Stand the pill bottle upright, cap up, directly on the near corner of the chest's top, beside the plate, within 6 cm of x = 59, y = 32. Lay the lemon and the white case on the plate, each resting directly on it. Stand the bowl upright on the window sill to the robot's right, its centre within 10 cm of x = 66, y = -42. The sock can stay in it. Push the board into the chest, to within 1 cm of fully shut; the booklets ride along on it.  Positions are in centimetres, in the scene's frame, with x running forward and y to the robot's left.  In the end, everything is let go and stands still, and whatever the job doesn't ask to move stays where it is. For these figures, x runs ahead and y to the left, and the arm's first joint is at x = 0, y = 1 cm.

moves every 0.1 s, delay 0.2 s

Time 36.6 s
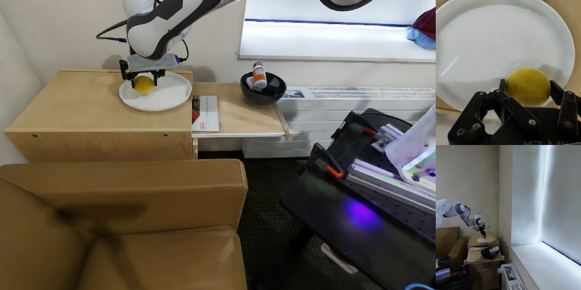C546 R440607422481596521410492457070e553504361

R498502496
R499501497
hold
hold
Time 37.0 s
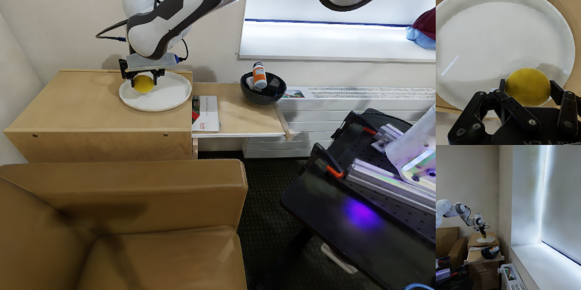C546 R439607422481596521410491457070e553505361

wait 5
R500503500
R500505500
R500506500
R500506500
R499504500500500501514
R499502501500500501514
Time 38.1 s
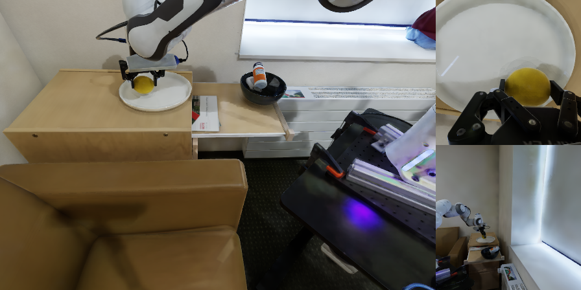C546 R439608422481596521410491457070e553505361

R501488498499500501514
R504475495499500500508
R512456490495501499500
R521440486492502498500
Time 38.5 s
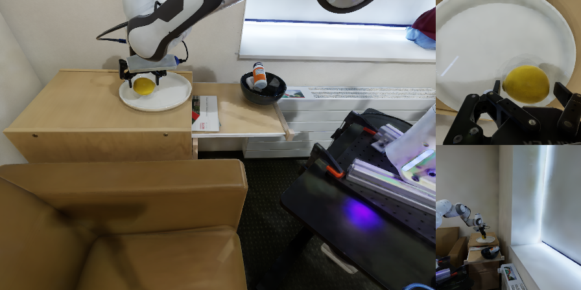C546 R439607422480596521410491457084e553503361

R539447489490502496483
R552460494488502495483
R561476497488501495487
R565490499488501495500
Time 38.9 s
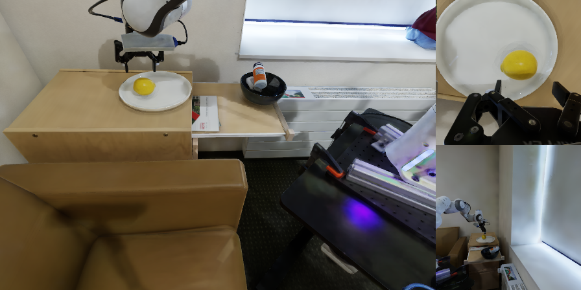C546 R440593423479596519409488460075e555495362

R565498500488501496500
R564501500488501497500
R549501495491500498500
R548499496491500499500
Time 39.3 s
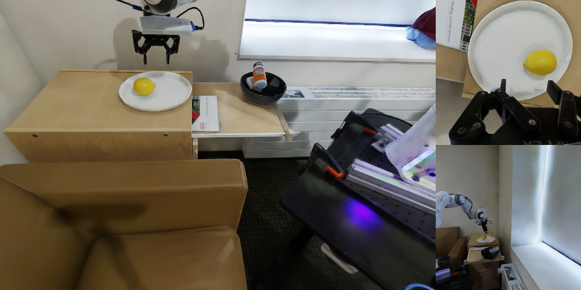C546 R454588428483598512408489463066e561482364

R548499497492500499500
R552499500491501499500
R543498499493501500500
R544498500492501500500
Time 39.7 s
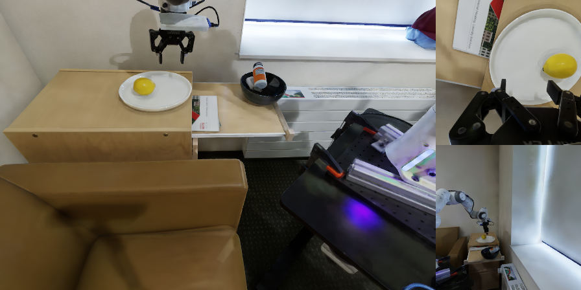C546 R467589432486599505407489464066e566476368

R546498500492501500500
R552498501491501500500
R543498498492501500500
R545497498492501500500
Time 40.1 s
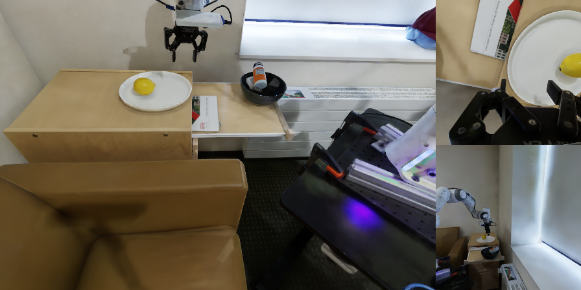C546 R477589437487599501407488466066e570472371

R546497497491501499500
R551497499490501499500
R542497496491501499500
R543497497491501500500
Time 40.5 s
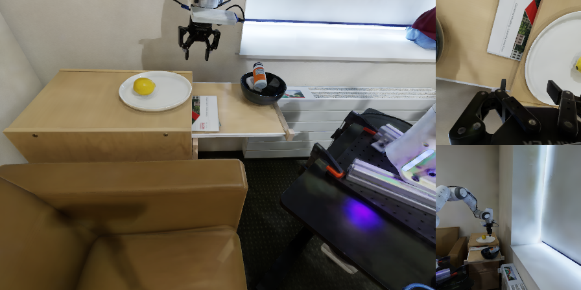C546 R488589442488599497406488468066e574468374

R545497497491501500500
R550498498490501500500
R541497495491501500500
R542497496491501500500
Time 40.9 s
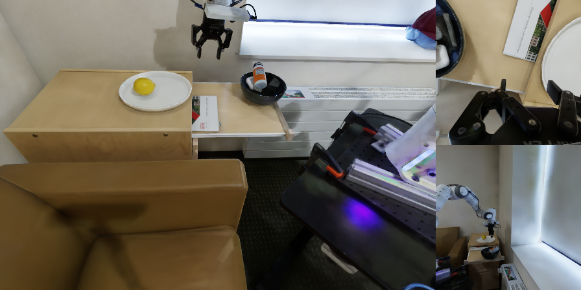C546 R499589447489599492406487470066e578466377

R543496496491501500500
R547497498490502500500
R538497495492501501500
R540496497492502501500
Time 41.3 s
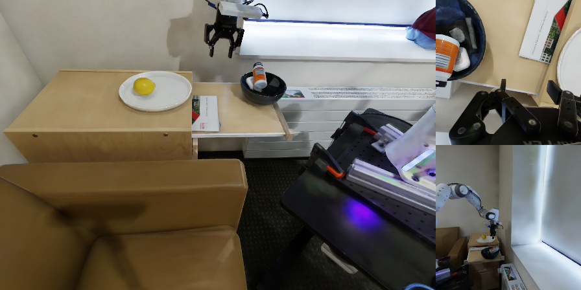C546 R508589450490599487405487471066e581465379

R542496497491502500500
R547496499490502500500
R538496497492501501500
R539496499492502501500
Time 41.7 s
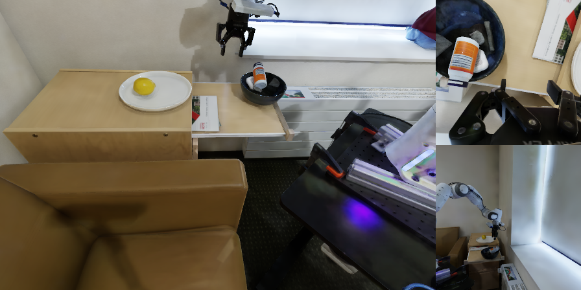C546 R520589455492598482404487474066e585464383

R541496499492502501500
R546497501491502500500
R536496498493502501500
R537498499492502501500
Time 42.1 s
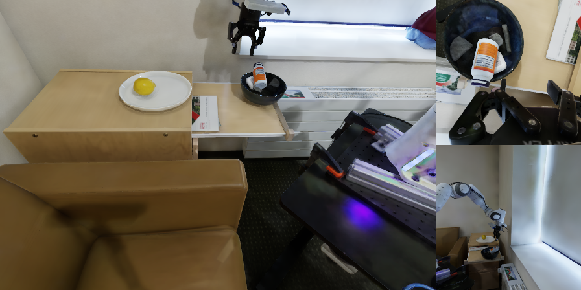C546 R531590459492597477404487476066e589464386

R535499499492502501500
R535499499492501501500
R532500501493501501500
R521500498494501502500
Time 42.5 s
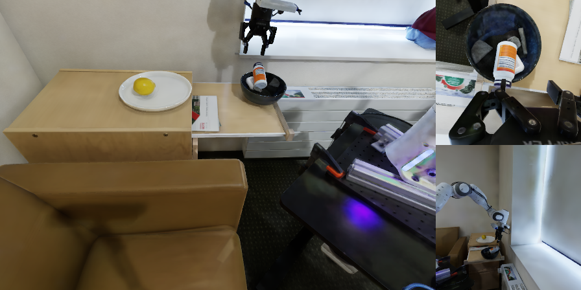C546 R542590462493596472403487478066e592464388

R514506495494502501500
R508510491494502501500
R506513490494501501500
R505514491494501501500
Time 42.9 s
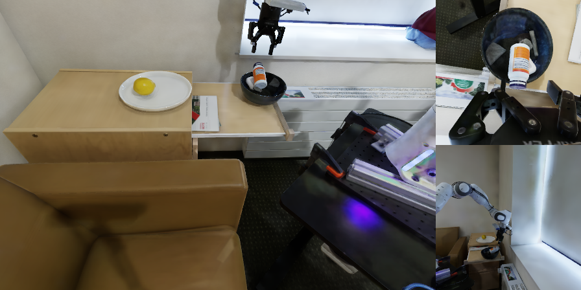C546 R548590463493595470403486479066e594464390

R506513493494502501500
R505512494494502502500
R505511494494502502500
R505510494495502502500
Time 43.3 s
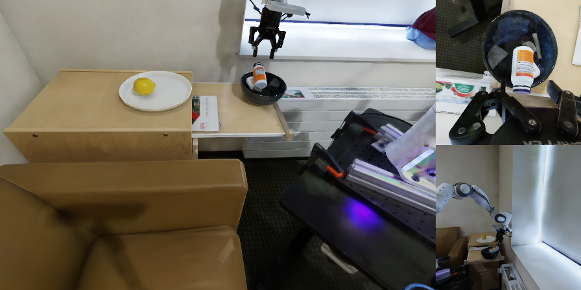C546 R550594462494594467403487480066e594466391

R504508494495501502500
R502505494496501502500
R500503494496501502500
R499501494496501502500
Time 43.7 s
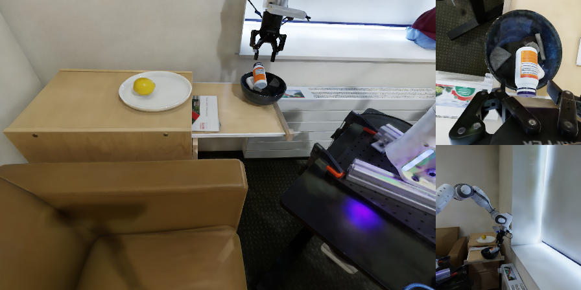C546 R551596462494594465403487481066e594467393

R499501494497501502500
R500501494497501502500
R501501496497501502500
R502501497
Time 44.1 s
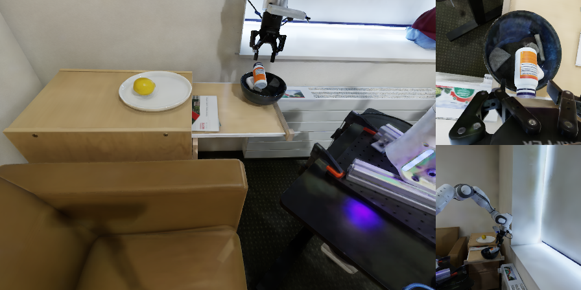C546 R551596461493593464403486481066e594468393

R502501499
hold
hold
hold
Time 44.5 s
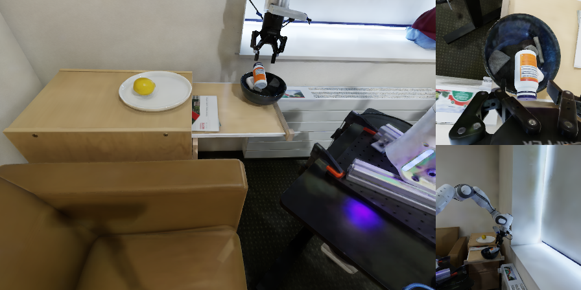C546 R551597460492592462403484482066e594468393

hold
R495505500498500499500
R492510499495501499500
R491521495496501499500
R491532492497501499500
R493536489
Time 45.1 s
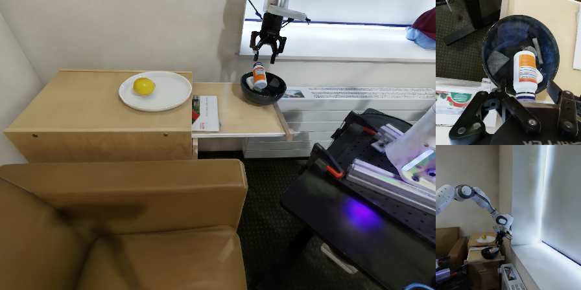C546 R550598460492591459403483482066e593470394

R493536488
R493526493
R494516498
R495507501503501500500
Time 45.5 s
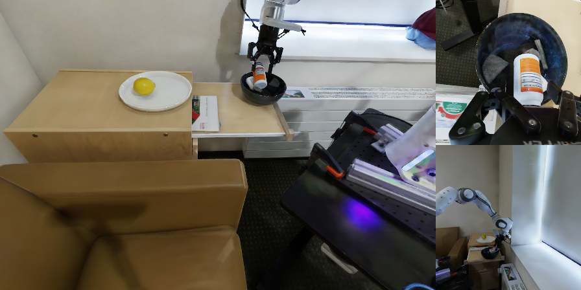C546 R549608455493589455403484483066e591475396

R496503503503501501500
R496502503503501501500
R496502503503501501500
R496502503503501501460
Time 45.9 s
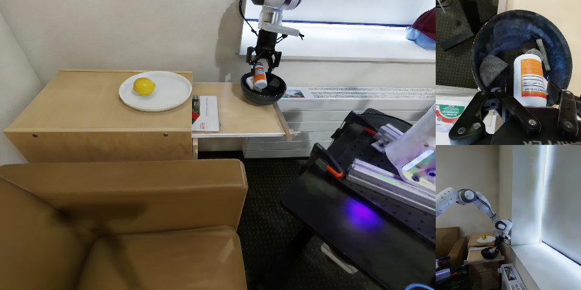C546 R549609455493589455403484483066e590476397

R496502503503501501460
R497501501502501500460
R499501499501501500460
R500500498501501500460
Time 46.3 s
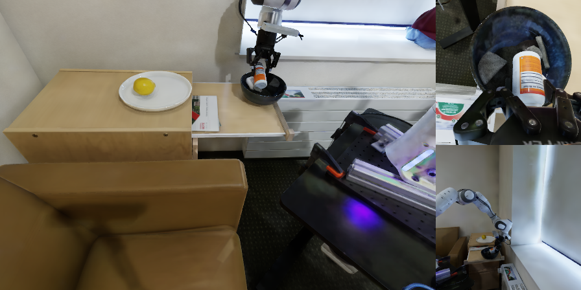C546 R548610456493590457403484483051e590476397

R501500498501501500460
R501499498500501500460
R501499498
R501484498502500500490
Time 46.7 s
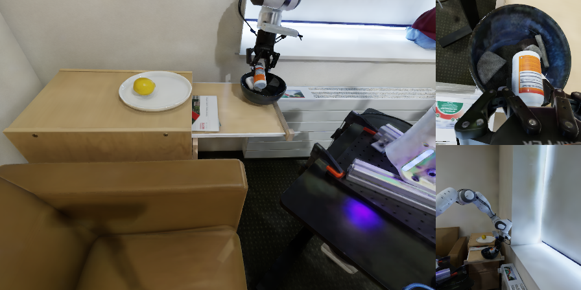C546 R548610456493590458403484483049e590476396

R501469498504500501490
R497453496511498502490
R495441492517497503490
R486446480518495503490
